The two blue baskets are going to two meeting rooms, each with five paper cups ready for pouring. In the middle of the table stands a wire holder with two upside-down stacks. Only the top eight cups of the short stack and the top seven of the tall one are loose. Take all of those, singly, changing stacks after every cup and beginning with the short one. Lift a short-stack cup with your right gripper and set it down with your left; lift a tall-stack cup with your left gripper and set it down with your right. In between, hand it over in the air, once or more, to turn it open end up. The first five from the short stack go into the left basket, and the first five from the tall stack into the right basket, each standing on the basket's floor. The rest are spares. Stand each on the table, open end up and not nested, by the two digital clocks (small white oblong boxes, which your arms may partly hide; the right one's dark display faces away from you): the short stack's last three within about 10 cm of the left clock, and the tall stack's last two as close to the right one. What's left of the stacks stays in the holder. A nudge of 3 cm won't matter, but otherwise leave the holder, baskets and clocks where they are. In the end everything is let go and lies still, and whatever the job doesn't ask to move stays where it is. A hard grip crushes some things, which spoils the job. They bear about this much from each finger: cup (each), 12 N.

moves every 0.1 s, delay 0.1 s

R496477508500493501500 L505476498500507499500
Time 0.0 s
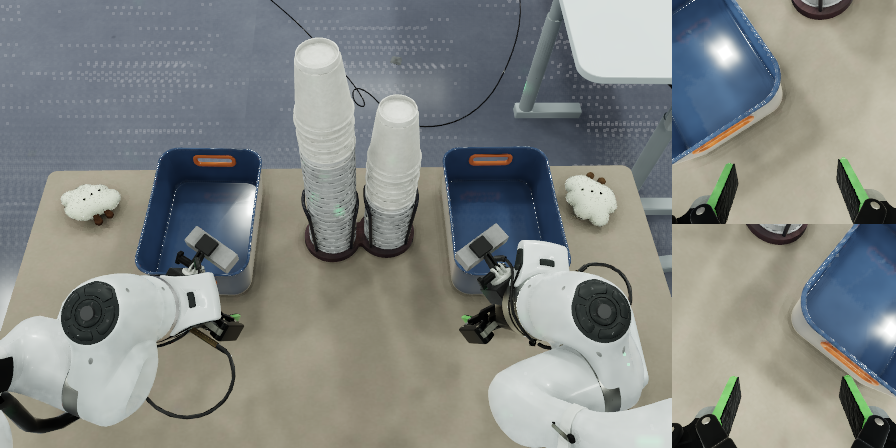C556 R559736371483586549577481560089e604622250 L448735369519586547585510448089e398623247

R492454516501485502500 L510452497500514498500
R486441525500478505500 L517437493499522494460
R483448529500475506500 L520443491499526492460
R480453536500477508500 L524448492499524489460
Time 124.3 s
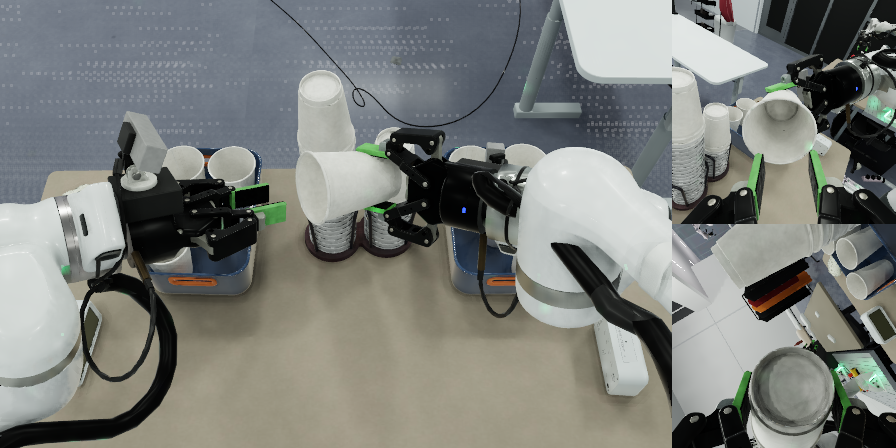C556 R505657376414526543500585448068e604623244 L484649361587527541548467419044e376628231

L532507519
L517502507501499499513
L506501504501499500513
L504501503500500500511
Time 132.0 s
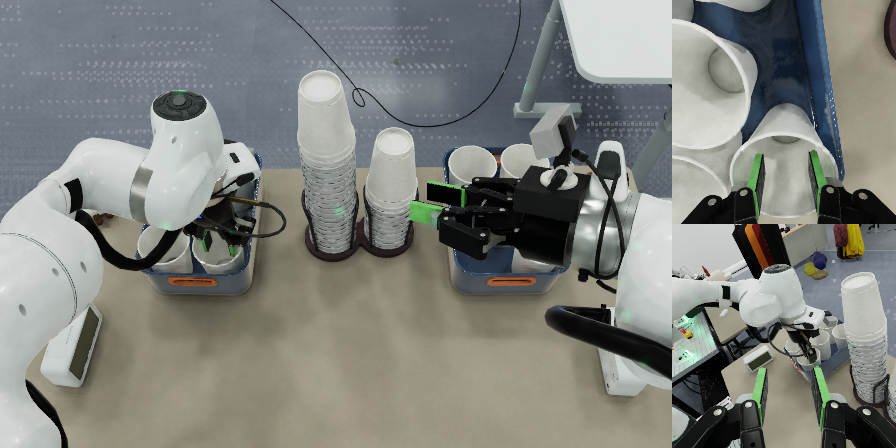C556 R523647359413526543549534580044e617629222 L447733398498600501598502478044e413633287

L515445504511507494500
L525451506516509490540
L529449507519511488540
L529447507520512487540
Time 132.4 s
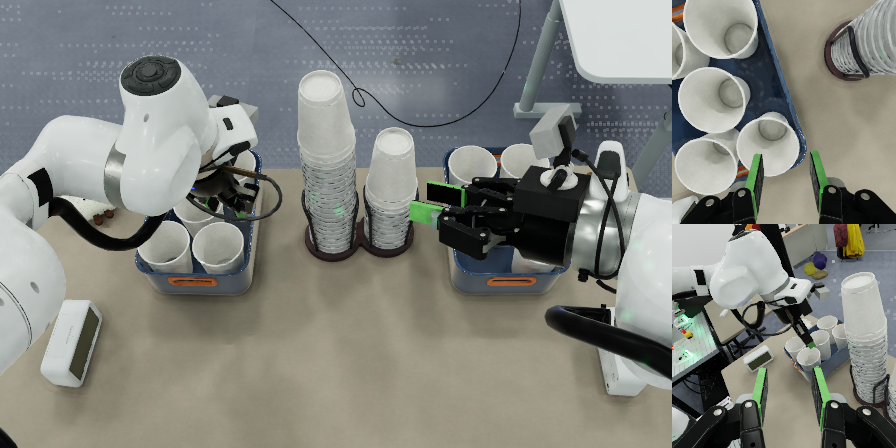C556 R523647359413526543549534580044e617629222 L454712400507598516595498470046e410628278

L528449506520512488534
L530449508521512488525
L530448508521512488516
L530447507520512487507
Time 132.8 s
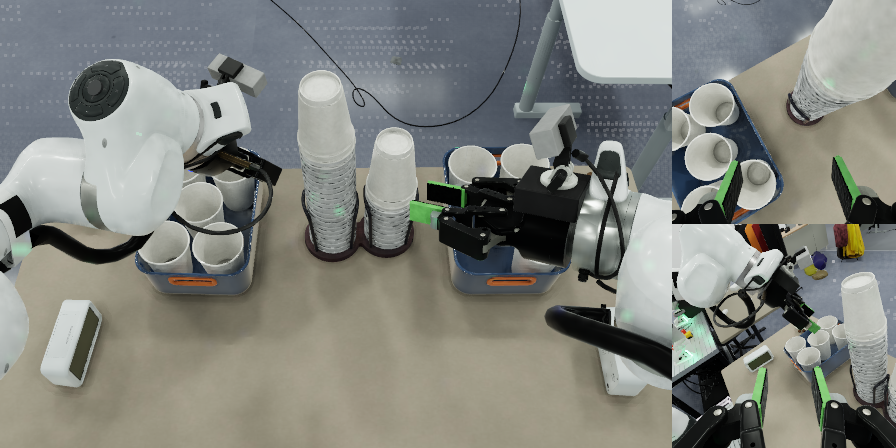C556 R523647359413526543549534580044e617629222 L468685404532584544586494449086e405624266

L530447508520512487500
L529449508520512488500
L528451507519511489500
L520463506513508492500
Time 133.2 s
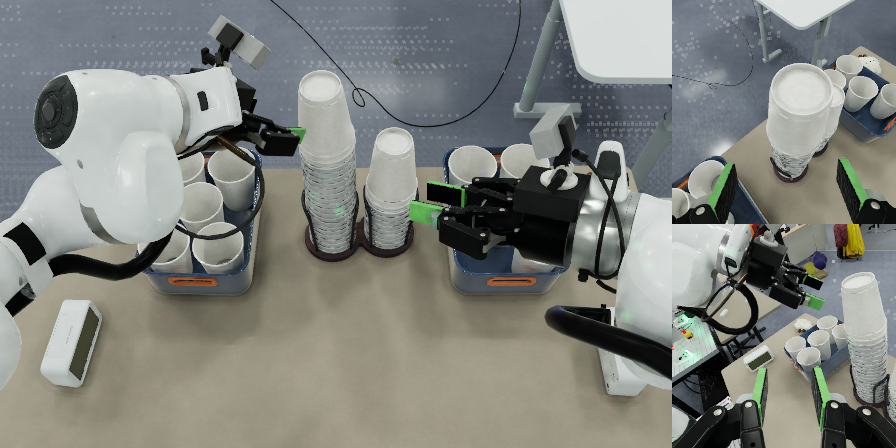C556 R523647359413526543549534580044e617629222 L481663407554561559575497434089e404623262

L514475505509506494500
L505491504504503498500
L502498502
hold
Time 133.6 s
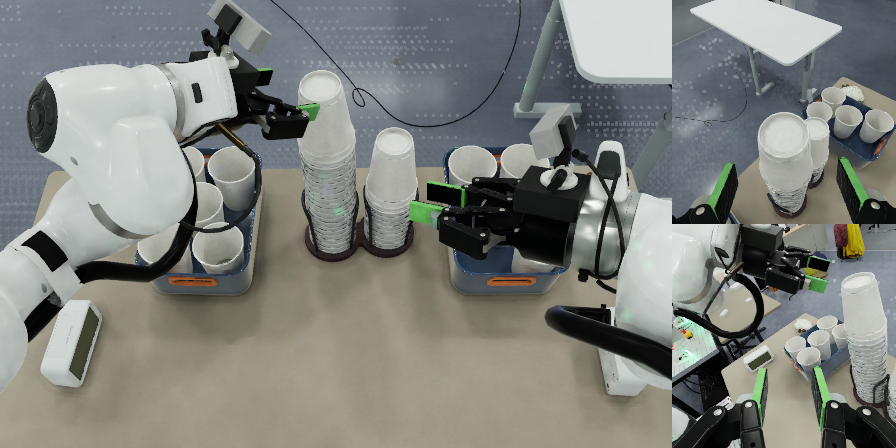C556 R523647359413526543549534580044e617629222 L486654409562550560570499428089e405624263

hold
hold
L509508510
L518516519
L525521527
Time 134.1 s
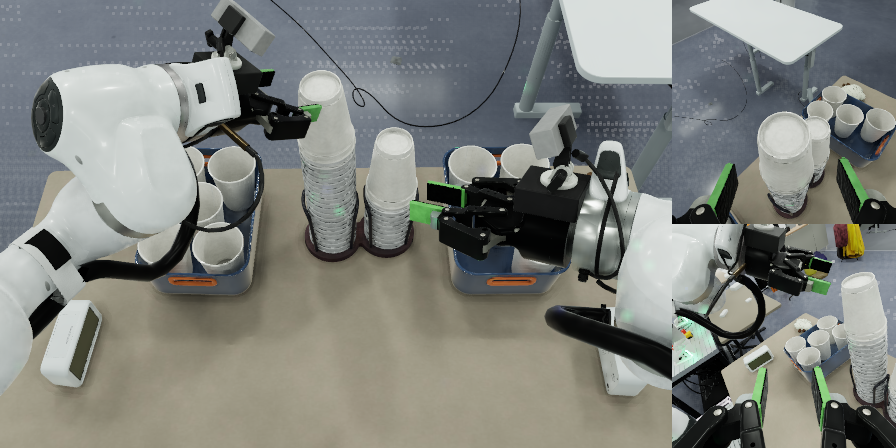C556 R523647359413526543549534580044e617629222 L486655410562550560570500428089e405624263

L525518526
L515510516501500499479
L509506509501500499479
L502506502501500500481
